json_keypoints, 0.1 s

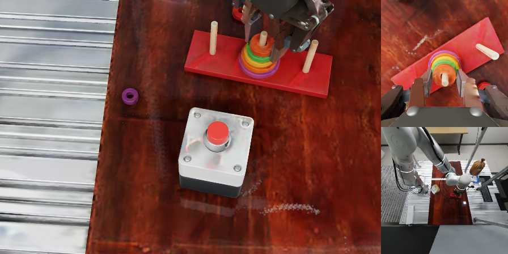R 530 -108 49, 0 0 -100, 75 -67 0, 34. Camera 597 267 552, 3 -45 -89, -100 -7 0
{"arm": {"points": [530.2, -108.7, 168.6, 510.1, -90.3, 48.6, 550.6, -126.4, 48.5]}}

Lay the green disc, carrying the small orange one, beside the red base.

{"arm": {"points": [533.5, -108.6, 178.6, 526.3, -101.6, 58.6, 541.3, -115.0, 58.6]}}
